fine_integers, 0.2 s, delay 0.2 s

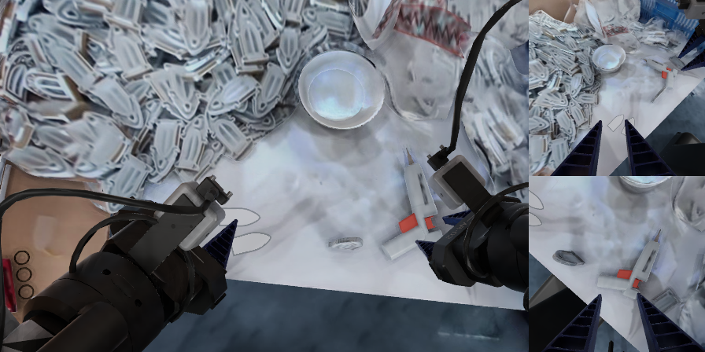R 275 -74 92, 25 24 -94, 69 -72 0, 46. L 254 197 184, 62 -53 -57, -63 -78 3, 31. Camera 144 235 832, 23 -12 -97, 8 -99 14
27524,-7362,9155,-27581,-11080,-4864,4632,25371,19740,18443,23857,-8246,12224,3080

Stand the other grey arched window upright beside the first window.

28123,-10640,7512,-29364,-6876,-5093,4702,25370,19735,18443,23865,-8256,12215,2972
